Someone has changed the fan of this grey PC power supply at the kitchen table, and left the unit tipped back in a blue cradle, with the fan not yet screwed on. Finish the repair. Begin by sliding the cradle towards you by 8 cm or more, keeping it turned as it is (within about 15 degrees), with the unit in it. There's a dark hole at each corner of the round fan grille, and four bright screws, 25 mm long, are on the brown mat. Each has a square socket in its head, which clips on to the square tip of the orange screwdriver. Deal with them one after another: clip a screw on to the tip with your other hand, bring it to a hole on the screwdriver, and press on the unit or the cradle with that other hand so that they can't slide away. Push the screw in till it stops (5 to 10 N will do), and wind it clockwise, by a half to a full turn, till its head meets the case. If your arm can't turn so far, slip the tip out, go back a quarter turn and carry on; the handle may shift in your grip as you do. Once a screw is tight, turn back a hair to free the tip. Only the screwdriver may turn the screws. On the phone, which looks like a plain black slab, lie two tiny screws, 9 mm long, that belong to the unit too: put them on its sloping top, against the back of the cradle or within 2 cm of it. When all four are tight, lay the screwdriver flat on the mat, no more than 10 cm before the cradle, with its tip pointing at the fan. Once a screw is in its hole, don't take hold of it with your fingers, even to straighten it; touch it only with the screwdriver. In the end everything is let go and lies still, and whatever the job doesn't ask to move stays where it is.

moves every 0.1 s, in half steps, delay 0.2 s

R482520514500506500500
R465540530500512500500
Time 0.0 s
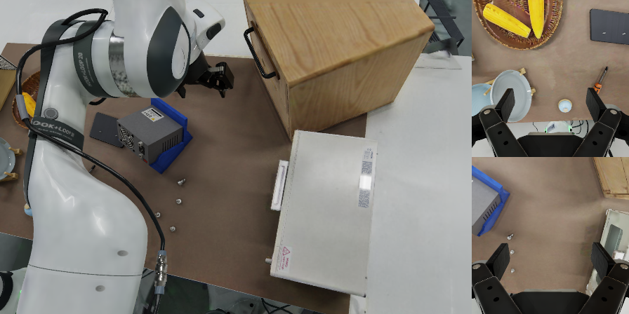C567 R456644349498600509599503489087e441600227 L283647381498600503596502472087e259601264

R462542533501514497500
R455552542501516497500
R454556545500518496500
R451560548502522495500
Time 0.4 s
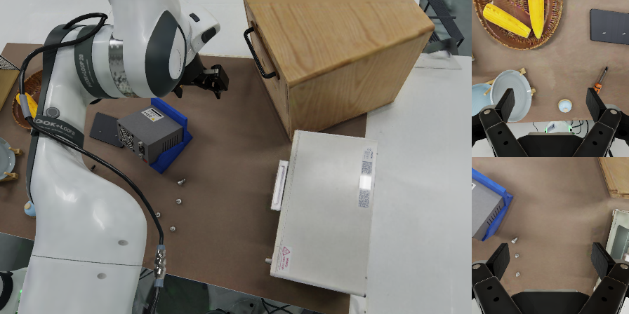C567 R451649352498600508599504485087e441601229 L283647381498600503596502472087e259601264

R466546538502516495500
R464548539502518495500
R463548541502520495500
R456554546502522495500
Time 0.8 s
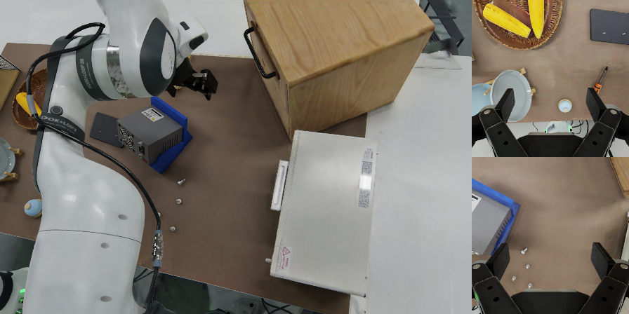C567 R444658358499600508597503477087e440602233 L283647381498600503596502472087e259601264

R464544539502516495500
R463548541502516495500
R461548546504518494500
R456554551505522496500
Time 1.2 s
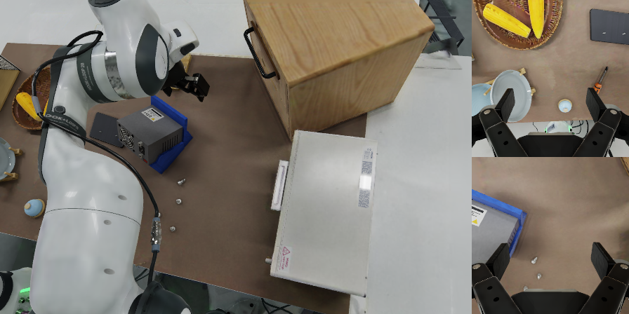C567 R437666363501600508595502469087e438604238 L283647381498600503596502472087e259601264

R465540542503518497500
R463544546503518497500
R462544550502518495500
R454550558504520494500
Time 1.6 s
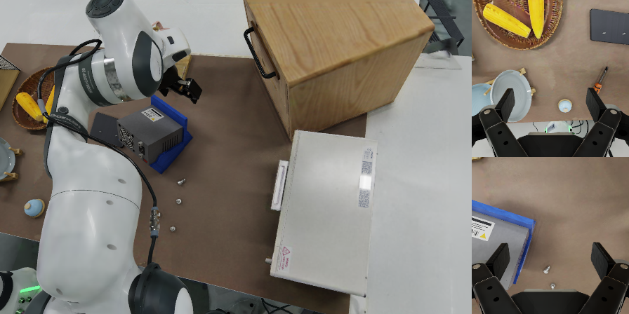C567 R430674368502600509592502461087e437607243 L283647381498600503596502472087e259601264

R461538548504516494500
R460542551505518496500
R459544553505520496500
R453550560505522496500
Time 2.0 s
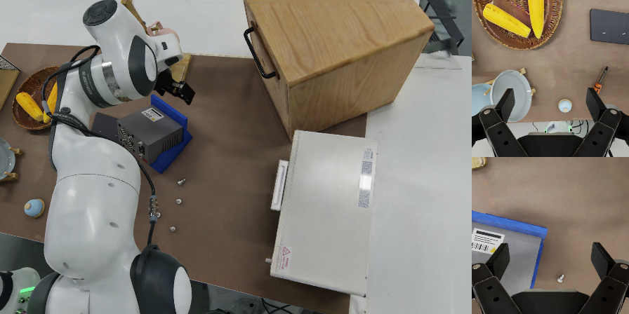C567 R424681373504600509589500454087e435610248 L283647381498600503596502472087e259601264

R465538551503516497500
R466544555503516497500
R471544555505518496500
R473544556505518496500
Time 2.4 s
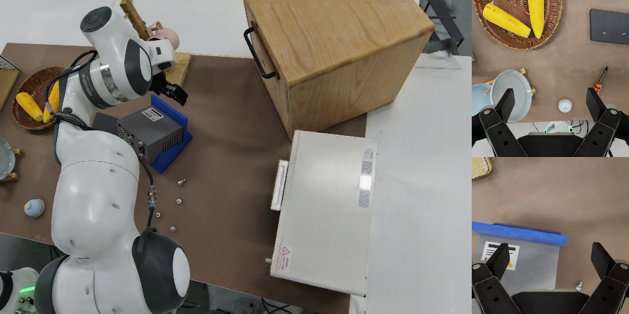C567 R417689379505599509585500447087e433615254 L283647381498600503596502472087e259601264

R476540551505516496500
R481530544505514496500
R493524540504512494500
R500518537504510494500
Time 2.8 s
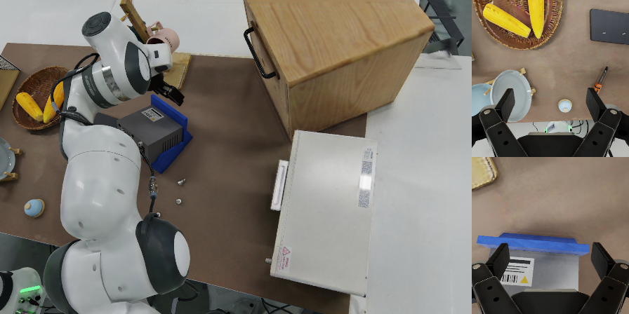C567 R413696384506599509581501441087e431619260 L283647381498600503596502472087e259601264

R505516533505510496500
R506514530505508496500
R505512528503508497500
R504512526503506497500
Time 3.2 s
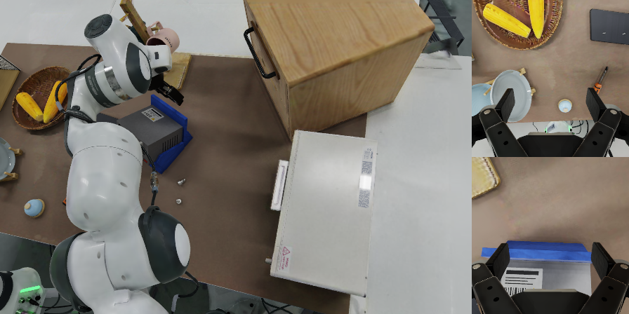C567 R412699387507599509579500439087e430622263 L283647381498600503596502472087e259601264

R504512524503506497500
R503510523502506495500
R504506520502506495500
R502500516505504496500
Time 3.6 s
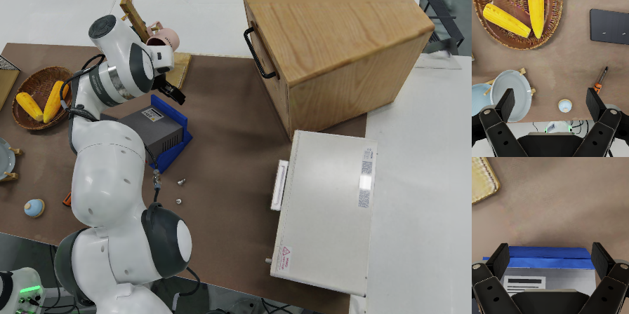C567 R413702388507599509578500437087e430624264 L283647381498600503596502472087e259601264

R503498514503504497500
R503496512503504497500
R505496511502504495500
R504498509
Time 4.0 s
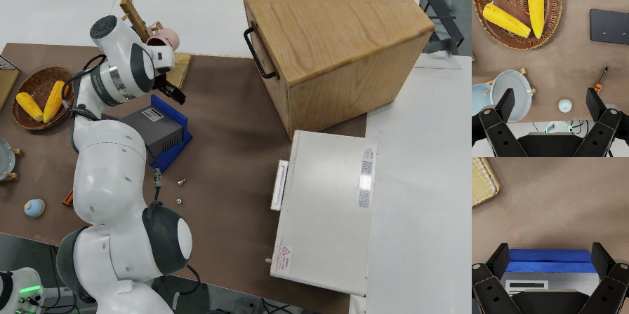C567 R413702389507599510577501436087e429625265 L283647381498600503596502472087e259601264

R500500506
hold
hold
R503500497
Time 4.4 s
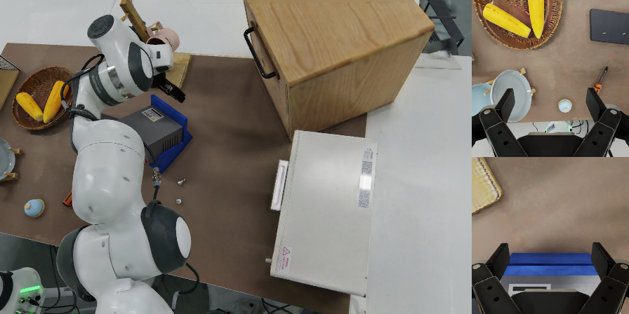C567 R413702391509599511577500436087e429626266 L283647381498600503596502472087e259601264

R502498495
R502498495
R500498496
hold
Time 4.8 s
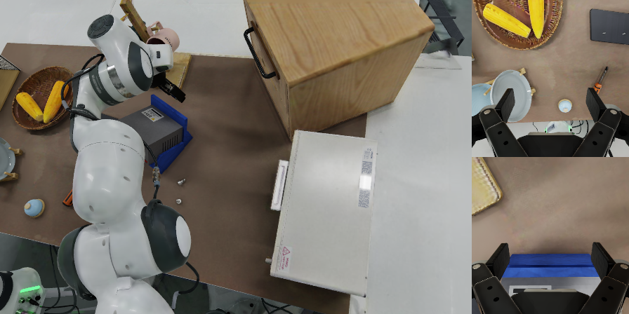C567 R413702391510599511576500435087e429626266 L283647381498600503596502472087e259601264

hold
R499520498
R499542498
R499564498
R500576500
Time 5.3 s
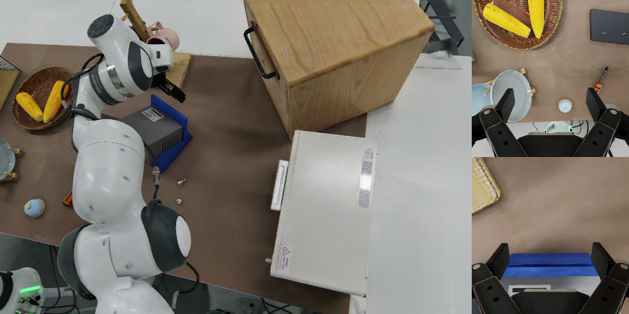C567 R413703391510599510576499435087e428627266 L283647381498600503596502472087e259601264

R501562502
R501548502
R501534502
R497526499
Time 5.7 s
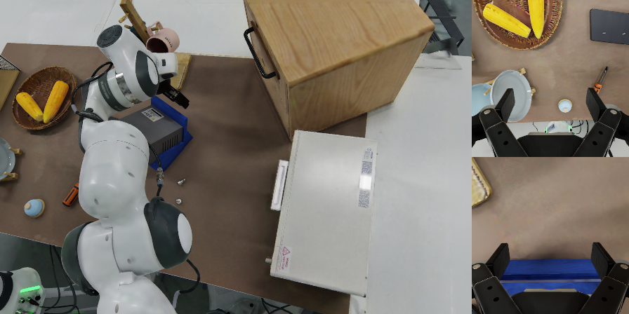C567 R413712390510599508576498436087e428629268 L283647381498600503596502472087e259601264

R495522493
R491516489
R487512484
R489506485
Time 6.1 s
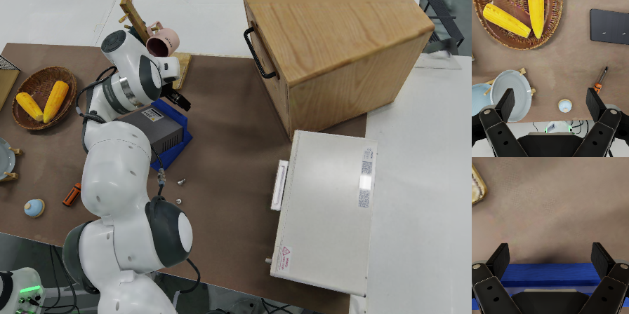C567 R413716390510599509576498436087e428629268 L283647381498600503596502472087e259601264

R488500481
R489496479
R493494479
R493494477
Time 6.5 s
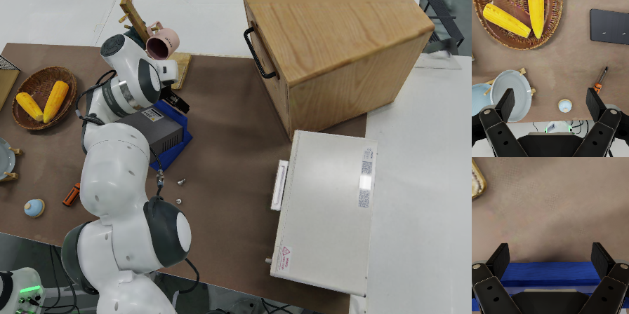C567 R411717389510599509576498436087e428629268 L283647381498600503596502472087e259601264

R492494475
R493494477
R495494478
R496496480
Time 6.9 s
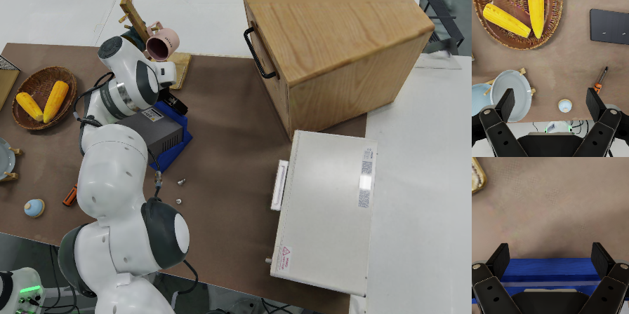C567 R409717388510599509576498435087e427628267 L283647381498600503596502472087e259601264

R496496480
R496496480
R496496480
R496498480
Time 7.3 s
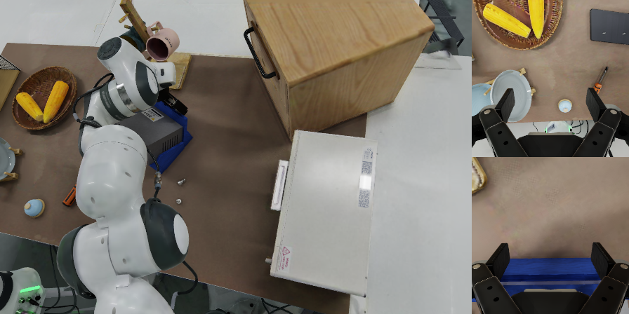C567 R409717388510599510576499436087e427627266 L283647381498600503596502472087e259601264

R496504480
R497508482
R495512483
R496514484
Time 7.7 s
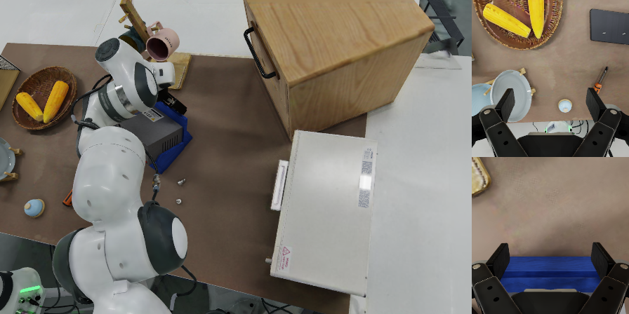C567 R410715388510599512576500435087e428625265 L283647381498600503596502472087e259601264

R494514485
R495512487
R494512490
R494512490
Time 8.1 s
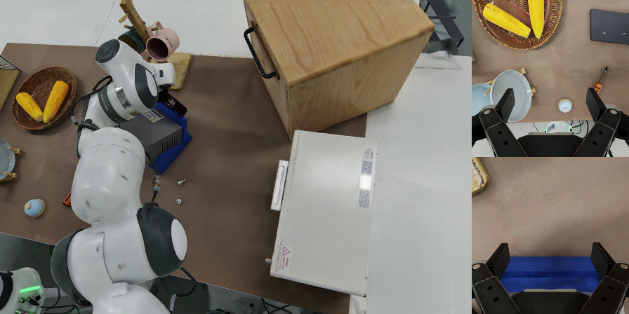C567 R410715387510599512576500435087e428624264 L283647381498600503596502472087e259601264

R494512490
R494512490
R494512490
R494512490
R494512490
R494512490
R494512490
R494512490
R494512490
R494512490
R494512490
R489512483
R484512476494500502500
R480510472493502505500
R474510468493502505500
R470510465493502505500
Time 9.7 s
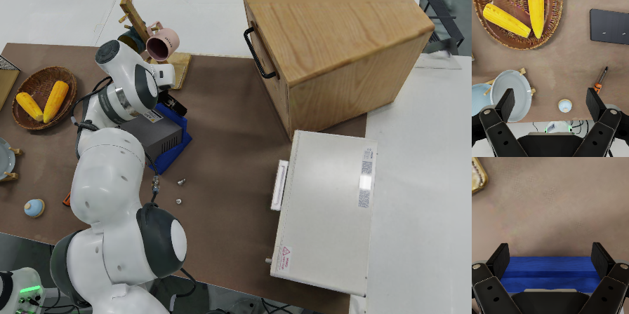C567 R410715386510599512576500435087e428624263 L283647381498600503596502472087e259601264

R466508464492502506500
R463508463492502507500
R461508464492504507500
R461508464492504507500
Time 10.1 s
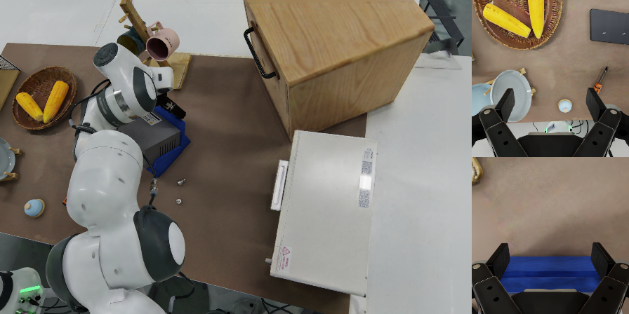C567 R409715383510599511575500434087e427622262 L283647381498600503596502472087e259601264

R459508463492504507500
R457508464490504508500
R457506464491504510500
R457506464491504510500
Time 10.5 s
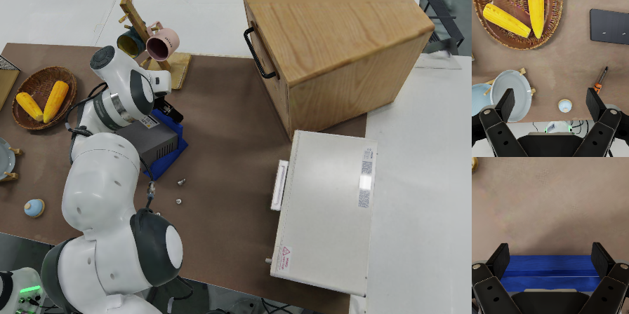C567 R407715380510599510574500433087e427620260 L283647381498600503596502472087e259601264

R457504464491504510500
R455504464491504510500
R455504464491504510500
R455502464491504510500
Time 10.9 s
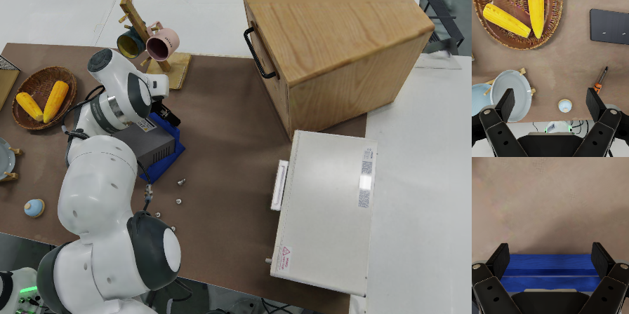C567 R405715377508599508573500431087e427619259 L283647381498600503596502472087e259601264

R455502464491504510500
R455502464491504510500
R455500464491504510500
R455500464491504510500
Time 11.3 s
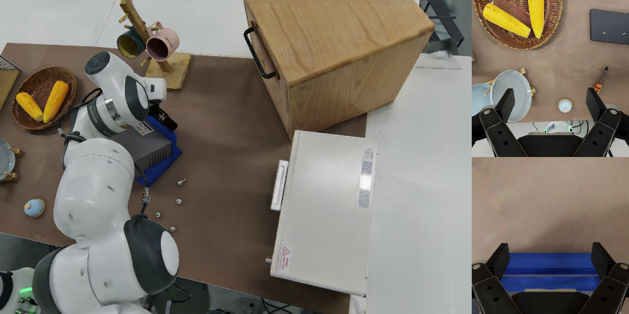C567 R402715374507600507572500430087e427618257 L283647381498600503596502472087e259601264

R453500465491504510500
R453500465493504509500
R453500465493504509500
R454498467493504509500
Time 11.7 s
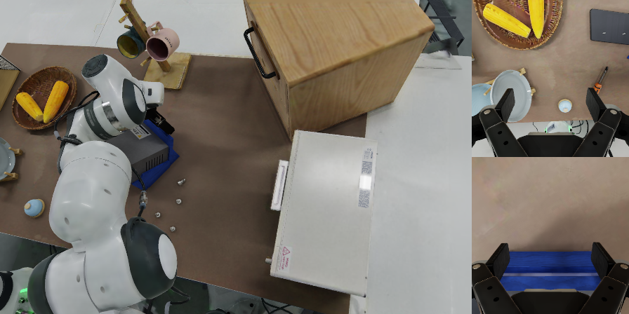C567 R400715370506600505570500429087e427616255 L283647381498600503596502472087e259601264

R454498467493504509500
R455498469493504509500
R456498473493504509500
R460498475493504509500
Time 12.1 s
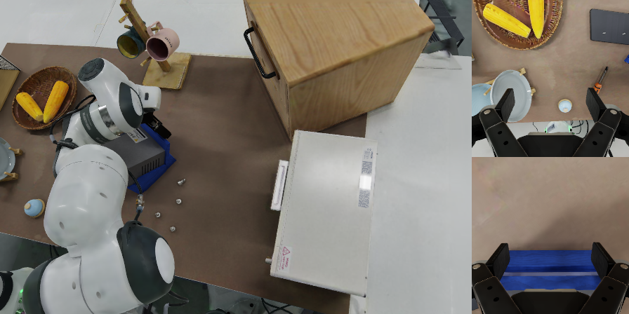C567 R398715367505600504569499428088e426615254 L283647381498600503596502472087e259601264

R460496475493504509500
R458496476493504509500
R458496476493504509500
R460498482493502509500
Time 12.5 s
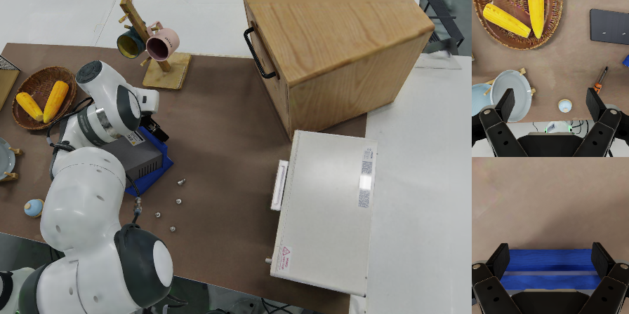C567 R396715365504600503568499427088e426614252 L283647381498600503596502472087e259601264

R463498485495502509500
R467498488494500507500
R468498491494500507500
R468498491494500507500
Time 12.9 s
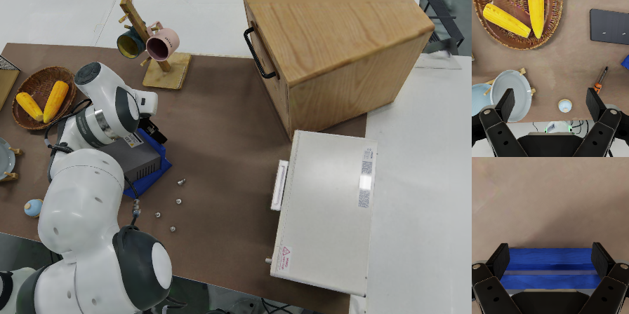C567 R395714363503600502567499426088e426613252 L283647381498600503596502472087e259601264

R469498493494500507500
R472498494496500506500
R478498498498500505500
R484498502
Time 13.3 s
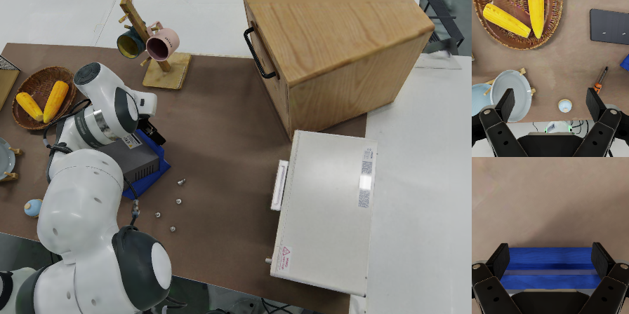C567 R393715362502600501567499426088e426613252 L283647381498600503596502472087e259601264

R486498503
R489498505
R492498506
R492498506
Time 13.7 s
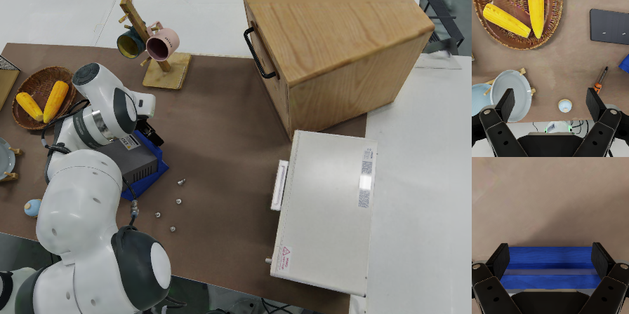C567 R392715362501600500567500426088e426613251 L283647381498600503596502472087e259601264

R494498507
R497498508
R499498507
R499498509
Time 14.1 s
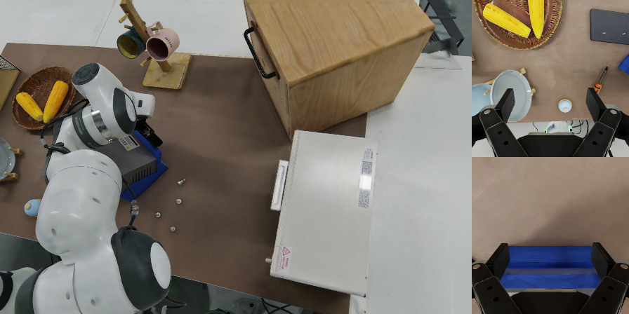C567 R391714361500600500567500426088e426613251 L283647381498600503596502472087e259601264

R501500508
R503500507
R503502507
R505502507
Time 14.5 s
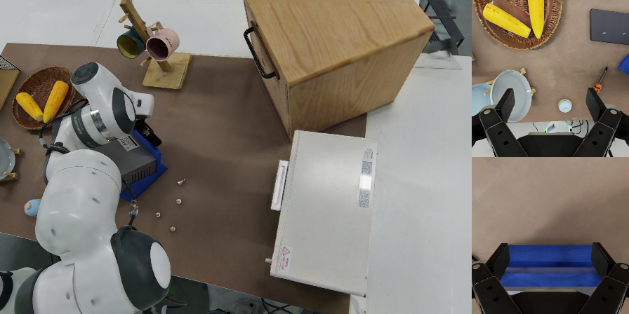C567 R391714362500600500567500426088e426613252 L283647381498600503596502472087e259601264

R507502506
R506504504
R508504503
R508502503
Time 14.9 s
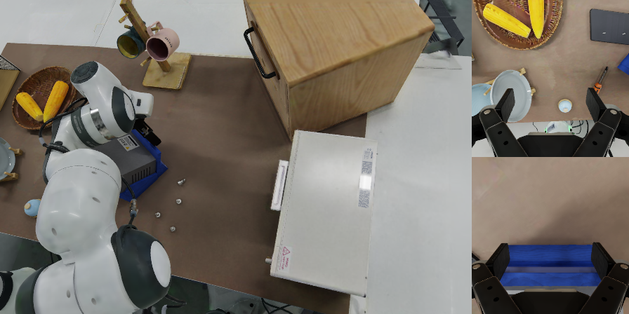C567 R390714362500600500567500426088e426614252 L283647381498600503596502472087e259601264

R508502503
R508502503
R510500503
R510500503
R508500503
R508500503
R516478508
R524454516
R521414515499496498500
R517382510
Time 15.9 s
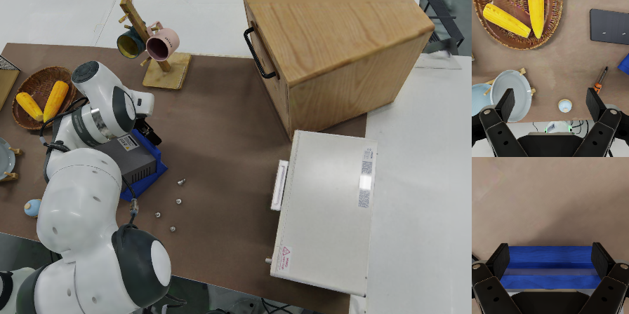C567 R391713363500600500567500426088e426614252 L283647381498600503596502472087e259601264

R503358501500492500500
R492346490500492500500
R467374477500490500460
R443406467500492500460
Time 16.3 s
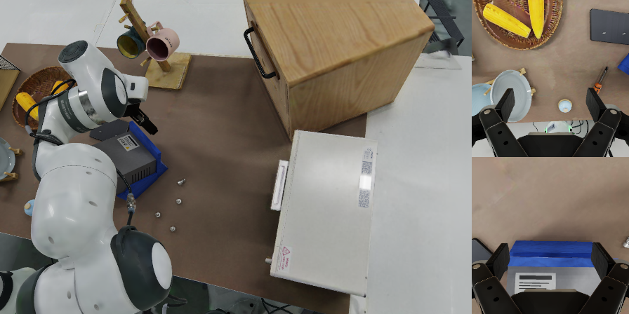C567 R393695365500600500569500428088e426613251 L283647381498600503596502472087e259601264

R428436462500492500460
R418466458500494500469
R415484457500496500484
R415492455499498498491
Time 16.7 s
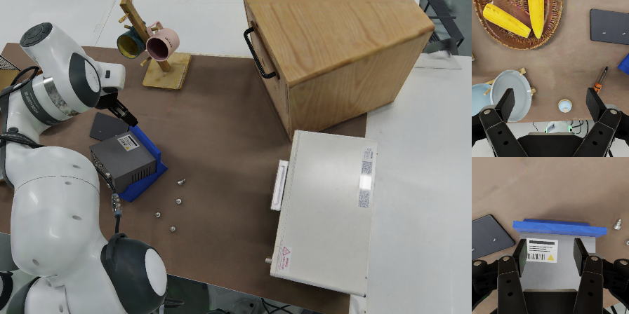C567 R383683361500600500574500432047e425611248 L283647381498600503596502472087e259601264

R414496453
R415496455499500498500
R417498456
R418498458501502497500
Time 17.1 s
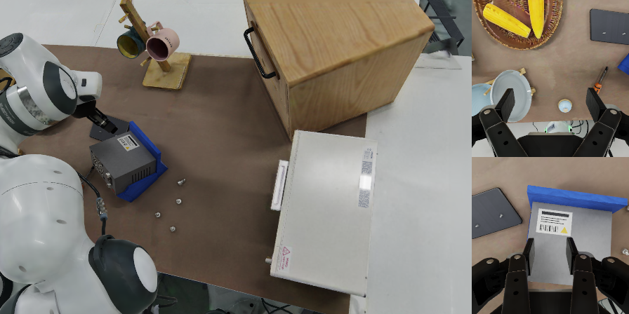C567 R369683355499600499576500435038e421611247 L283647381498600503596502472087e259601264

R419500460501502497500
R417502461503500497500
R416504463
R413504467503500497500
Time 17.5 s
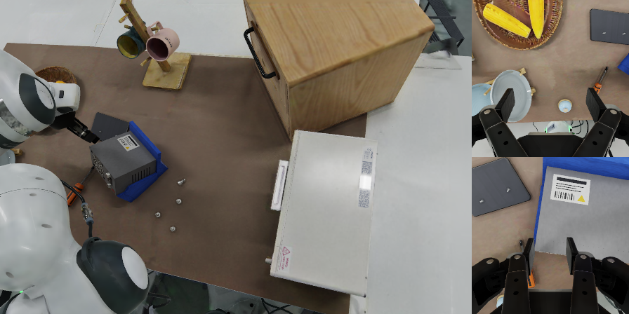C567 R356683348499600499578500438038e418611246 L283647381498600503596502472087e259601264

R412504469
R412508471501502497500
R412510471501500497500
R412514471
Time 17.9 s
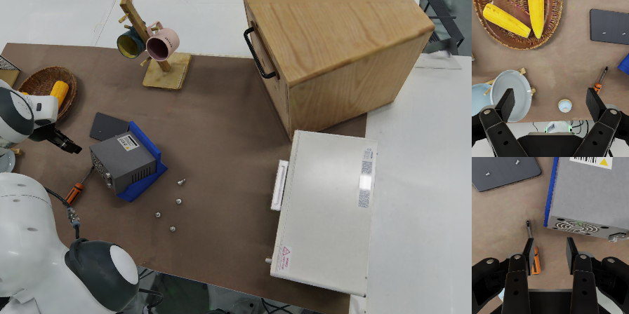C567 R342684342499600499580501440038e414612245 L283647381498600503596502472087e259601264

R420530474503500497500
R426546477503500497500
R431556481503500497500
R447572492504500498500
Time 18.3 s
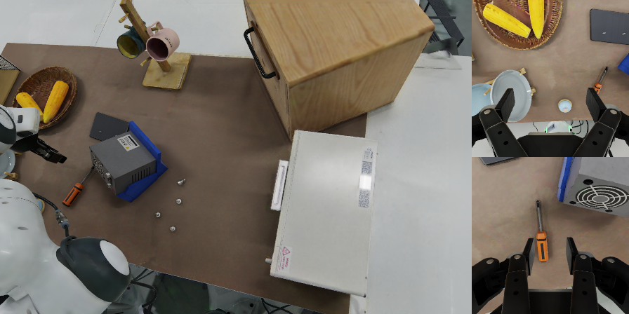C567 R330687336500600498582499443038e409615246 L283647381498600503596502472087e259601264

R461584501504500500500
R474592504504500500500
R486596503
R494592500504500500500
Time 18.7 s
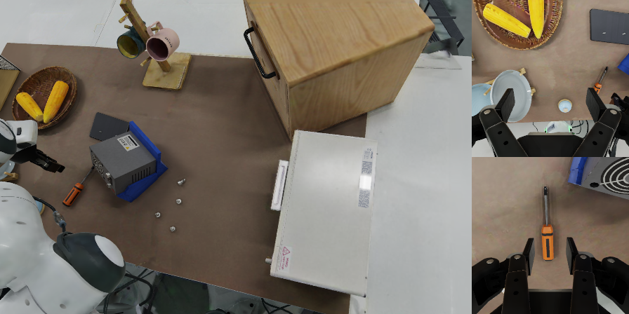C567 R323699334500600498583499445038e406618249 L283647381498600503596502472087e259601264

R497580499
R499564498504498500500
R499540498
R500532500
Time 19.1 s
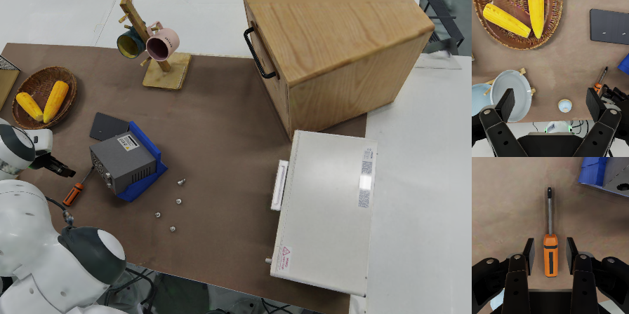C567 R322712335500600498584498446038e404621251 L283647381498600503596502472087e259601264

R500528500
R500528500
R502526499
R503524501
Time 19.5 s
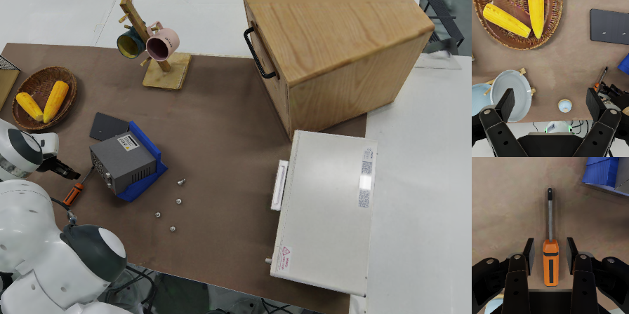C567 R322717334500600498584498446038e404622252 L283647381498600503596502472087e259601264

R503522501506498500500
R503522501506498500500
R501522502
R500516500
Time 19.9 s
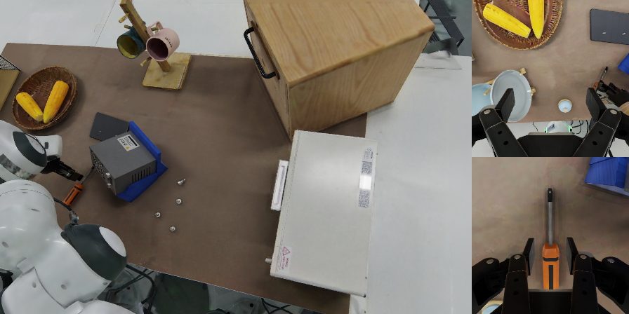C567 R322720334501600498585498447038e403623252 L283647381498600503596502472087e259601264

R500510500
R500506500
hold
hold
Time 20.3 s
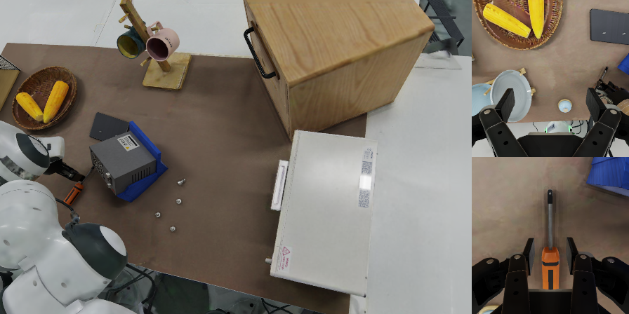C567 R322722334501600498585498447038e403623253 L283647381498600503596502472087e259601264

hold
R503498497
R503496497
R503494497
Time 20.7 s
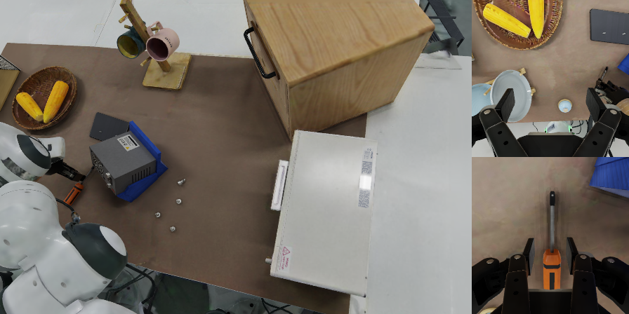C567 R322723335500600500585500448038e403623253 L283647381498600503596502472087e259601264

R503492497
R503492497
R503496497
hold
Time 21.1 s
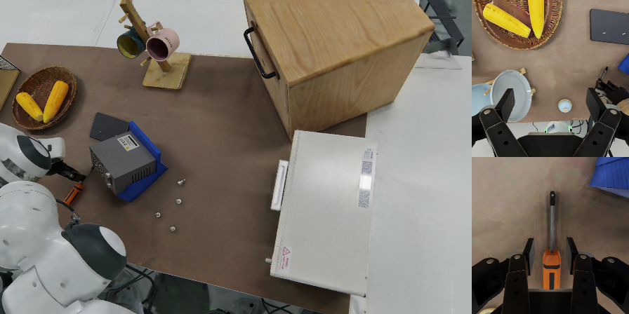C567 R322722335500600500585500448038e403623252 L283647381498600503596502472087e259601264

hold
hold
R501518502
R499534503
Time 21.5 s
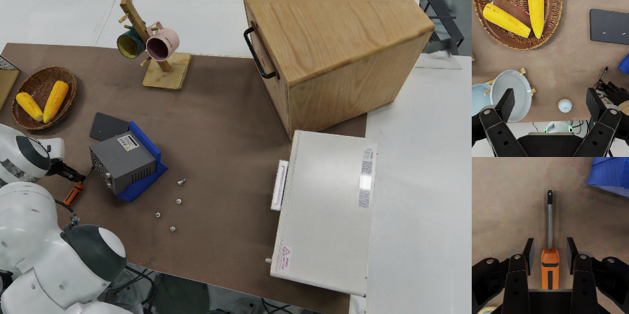C567 R323722334501600500585500447038e404622252 L283647381498600503596502472087e259601264

R499534503
R498540505
R497540508
R496540510
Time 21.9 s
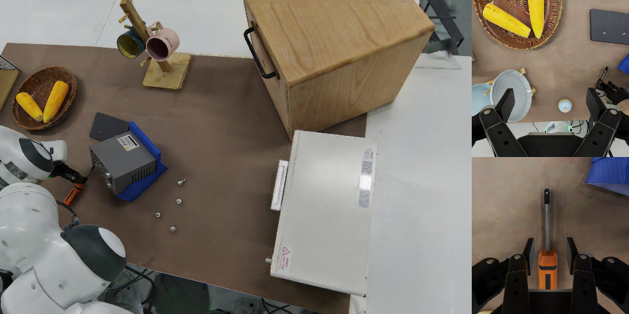C567 R323725333501600500585499447038e403622252 L283647381498600503596502472087e259601264

R495534513
R495528513
R495524513
R495522513
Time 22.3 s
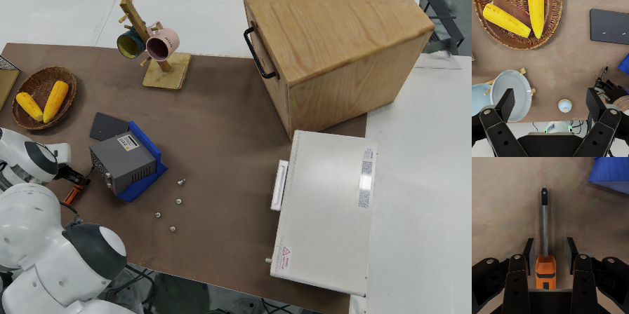C567 R323729333501600500585499447038e403623253 L283647381498600503596502472087e259601264

R494520511
R494522511
R494522511
R494522511
